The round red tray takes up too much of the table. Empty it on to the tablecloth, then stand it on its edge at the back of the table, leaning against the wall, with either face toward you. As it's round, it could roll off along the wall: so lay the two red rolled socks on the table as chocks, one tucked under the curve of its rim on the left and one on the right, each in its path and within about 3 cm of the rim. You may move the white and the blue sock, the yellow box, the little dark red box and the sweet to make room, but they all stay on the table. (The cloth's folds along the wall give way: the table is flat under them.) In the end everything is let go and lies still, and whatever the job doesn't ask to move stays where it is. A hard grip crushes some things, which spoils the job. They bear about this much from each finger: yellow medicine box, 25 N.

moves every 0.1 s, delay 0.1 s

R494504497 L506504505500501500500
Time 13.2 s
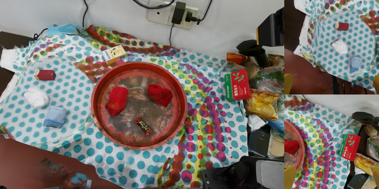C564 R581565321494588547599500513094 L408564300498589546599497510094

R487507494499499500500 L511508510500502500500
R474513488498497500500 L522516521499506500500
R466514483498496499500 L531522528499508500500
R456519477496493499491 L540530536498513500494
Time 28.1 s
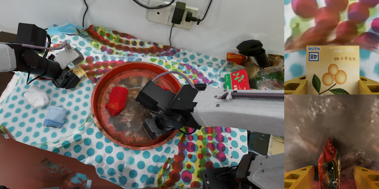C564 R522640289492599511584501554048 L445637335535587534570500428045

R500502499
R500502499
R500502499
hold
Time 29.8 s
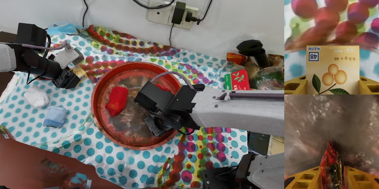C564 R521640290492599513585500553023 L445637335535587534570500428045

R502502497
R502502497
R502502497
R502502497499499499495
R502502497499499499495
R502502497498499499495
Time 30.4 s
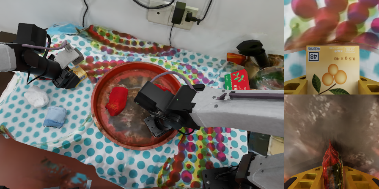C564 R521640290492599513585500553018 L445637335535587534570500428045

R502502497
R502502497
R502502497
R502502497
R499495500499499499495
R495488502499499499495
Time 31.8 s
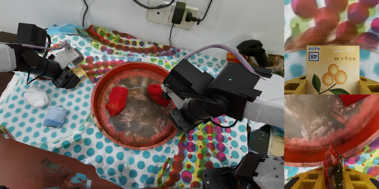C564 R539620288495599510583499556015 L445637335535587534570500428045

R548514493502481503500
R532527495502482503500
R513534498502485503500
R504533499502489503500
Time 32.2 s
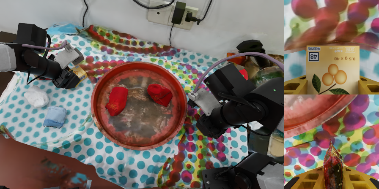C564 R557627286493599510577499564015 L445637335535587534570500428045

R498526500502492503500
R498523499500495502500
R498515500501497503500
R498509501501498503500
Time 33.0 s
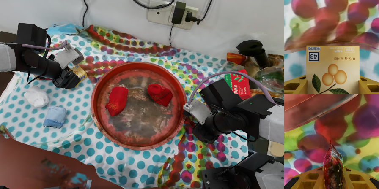C564 R558640285492599509572500569015 L445637335535587534570500428045

R497496503502499503500
R497495503502499503500
R497496503502499503500
R497496503502499502500
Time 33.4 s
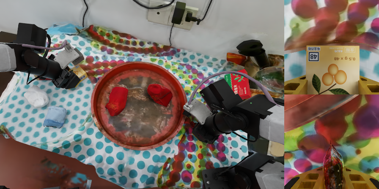C564 R557640286491599509572501570015 L445637335535587534570500428045

R498497502
R499498502
R499498501
R499498501
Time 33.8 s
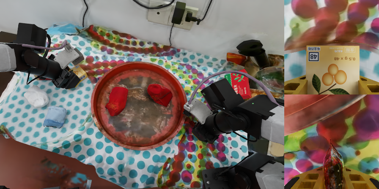C564 R557639286489599510571501570015 L445637335535587534570500428045

R499499501
hold
hold
R500499501500500500530 L501500500500500500530
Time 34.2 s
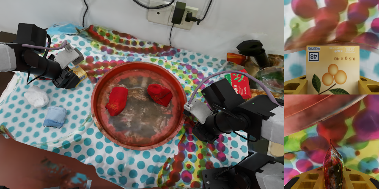C564 R557639286489599510571501570015 L445637335535587534570500428045

R500499501500500500530 L501500500500500500530
R500499501500500500516 L500500499500500500515
hold
hold
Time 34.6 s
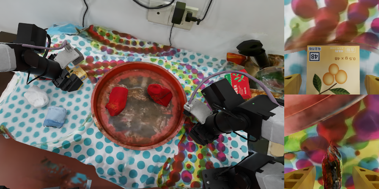C564 R557639286489599510571501570044 L445637335535587534570500428074

hold
R498491504 L498493501
R497483507 L496485503
R494467514503498502500 L492468496
R492456517505496504500 L489453490503500500500
R486452528511486510515 L506446477505494501500
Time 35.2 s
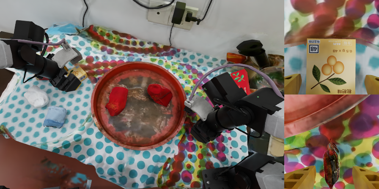C564 R556633287490599509571501571044 L443634333535589529570496429074

R480455536515478516515 L525446470506489501500
R477465536514471519520 L542462455500479502500
R474472534514466521513 L550480444494471503500
R468479537512465522517 L549493446491463504500
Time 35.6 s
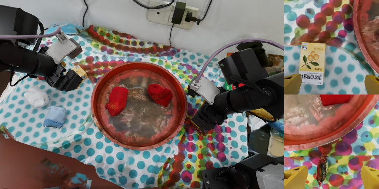C564 R552620299473594519558501581067 L454614323533586539575501434074

R462483539510464522512 L544497452492456504500
R459495534507472518507 L542499461495456504500
R460505527506481513500 L542498467498457504500
R470511513502489508500 L537502486502466502500
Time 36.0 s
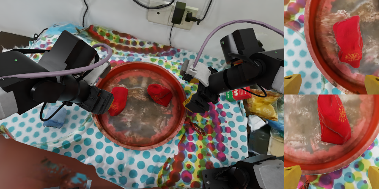C564 R542618312451585516532501595082 L475612303518592535590499457074

R477511505500494504500 L531515498504473501500
R486506502500497503500 L514524506503481503500
R492504500 L503522511503487503500
R496504498 L498513511503492503500
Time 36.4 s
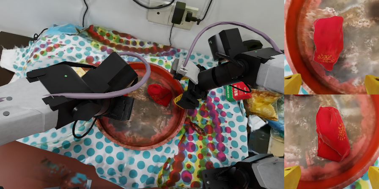C564 R537620315446583516526499597082 L486616300511592538597498477074

R496504497 L496508507503495503500
R496504497 L496507504502497504500
R496504497 L496507504502497504500
R497504497 L496507504502497504500
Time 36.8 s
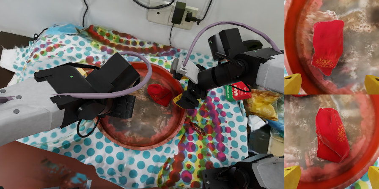C564 R536620315445582515526499597082 L486617302510591539598498480074

R498503497 L496507504502497504500
R499503497 L496505503502498503500
R500502498 L497503501
R501503498 L498502500
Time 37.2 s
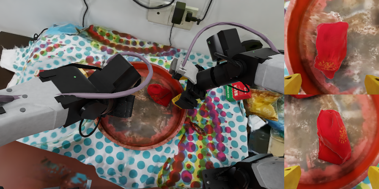C564 R535620315445582515526500597082 L485618303507591541598500482074

R501503498 L499503498
R501502498 L499503498
R501502498 L499503497
L499503497
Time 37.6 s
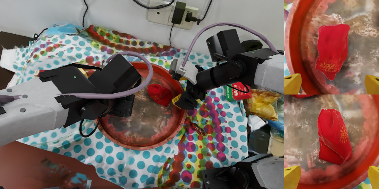C564 R535621315445582514526501597082 L485618303506590542599501483074

L499503497
L500502498
hold
hold
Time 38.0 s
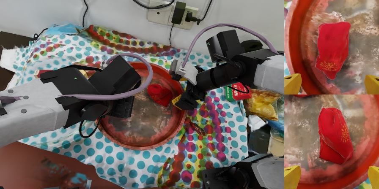C564 R535621314445582514526501597082 L485618303506591542598501483074

hold
R496503502 L501506502
R491508504500501500500 L501512504499502500500
R484518505499504499500 L501524508499504500500
R481527505497507498500 L501533510498506501500
R483533505496508497500 L500537511497506502500
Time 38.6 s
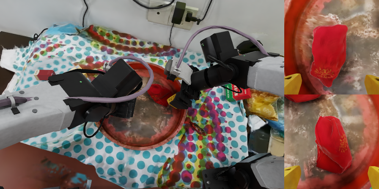C564 R532623316443581516525499597082 L487621304508590543598500482074

R487535505496508497500 L498536512496505502500
R492531504497506496500 L498529511497504501500
R495527502497504496500 L499524510498503500500
R498520503499503497500 L499517507
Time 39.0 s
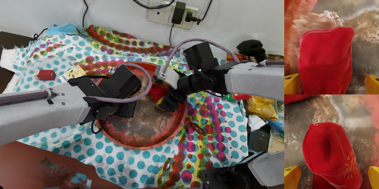C564 R525634318444582516529501596082 L488634308509591541597501477074

R499515503500503498500 L498513505
R503511501499503497500 L498507503
R505509500498503496500 L498504503
R506508501498503496500 L498502502
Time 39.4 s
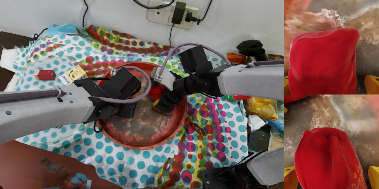C564 R522636318444581517529501596082 L488638310509591541597502476074

R507508501498503496500 L498501502
R507508501499503496500 L498501502
R507507501499503497500 L498501502
R507507501499503497500 L498501502
R505506501499502497500
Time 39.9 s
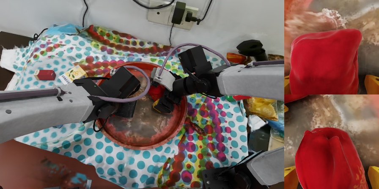C564 R522637318444581516529501596082 L487638310509591540597501476074

R505506500499502497500
R504504501499502498500
R504503501
R504503501
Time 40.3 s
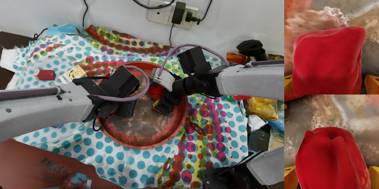C564 R523637318445582516530501596082 L487638310509591540597501475074

R504503501499502499460 L500500501500500500460
R503503501499502499460 L500500501500500500460
R502500500500501500460 L500500501500500500460
R502500500500500499460 L500499501500500500460
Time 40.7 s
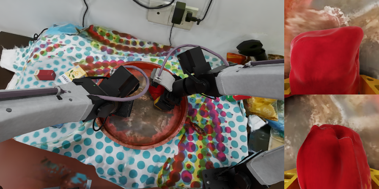C564 R523638318446582517531502595059 L487638310509591540597501475057

R502500500500500499460 L500499501500500500460
R501500500501500500460
R498492504 L503491504
R496486507 L506483508
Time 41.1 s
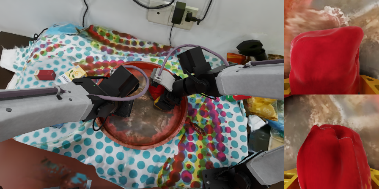C564 R523638318446582517532502595059 L487638310509591540597501475057

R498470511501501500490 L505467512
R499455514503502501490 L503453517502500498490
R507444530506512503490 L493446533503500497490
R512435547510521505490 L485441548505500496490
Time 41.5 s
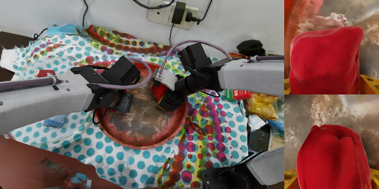C564 R527636316453587511535507593059 L485633312505594535597504476057

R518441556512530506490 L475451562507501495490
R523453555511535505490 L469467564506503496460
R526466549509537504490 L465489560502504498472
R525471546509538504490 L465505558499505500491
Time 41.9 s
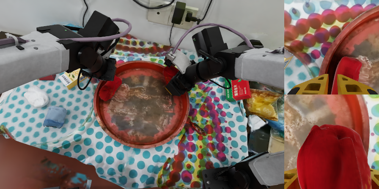C564 R537628329461588528563503578059 L475619333507591541598501481005

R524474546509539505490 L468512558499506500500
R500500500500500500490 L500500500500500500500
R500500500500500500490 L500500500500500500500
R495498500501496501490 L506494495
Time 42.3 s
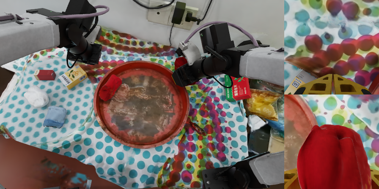C564 R545628335473588538582500557059 L463626346505593538598502482000

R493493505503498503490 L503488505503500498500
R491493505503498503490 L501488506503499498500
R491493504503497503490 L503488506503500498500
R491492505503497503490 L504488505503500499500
